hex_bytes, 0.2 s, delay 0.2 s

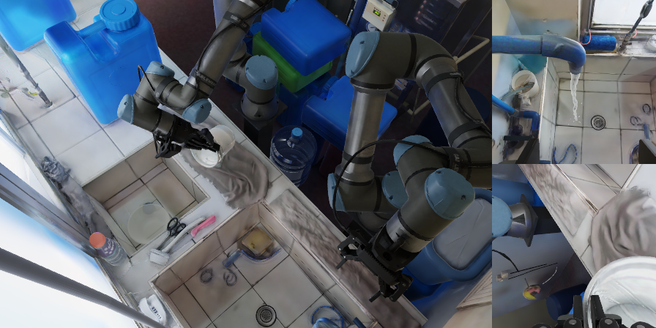R -96 1091 608, 77 63 -10, -62 78 10, 10. L 239 848 141, -35 87 -34, -68 2 74, 87. Camera 1284, 0 89 45, 100 0 0

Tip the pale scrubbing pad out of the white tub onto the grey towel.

AD781D84C5F0A16855FFE80080080080080080001B
